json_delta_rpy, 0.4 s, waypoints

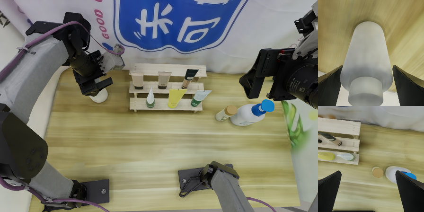R 244 -306 325, 77 0 -63, 1 -100 1, 87. L 368 161 108, 5 -16 -98, -95 -31 0, 77. Camera 85 -20 663, 31 -9 -95, -11 -99 6

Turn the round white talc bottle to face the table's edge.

{"right": {"position": {"x": 0.2, "y": 0.4, "z": -0.2}, "rotation": {"roll": 0.0, "pitch": 0.3, "yaw": -0.2}, "grip": 1.00}, "left": {"position": {"x": 0.4, "y": 0.4, "z": 0.8}, "rotation": {"roll": -0.4, "pitch": -0.5, "yaw": 0.3}, "grip": 0.60}}
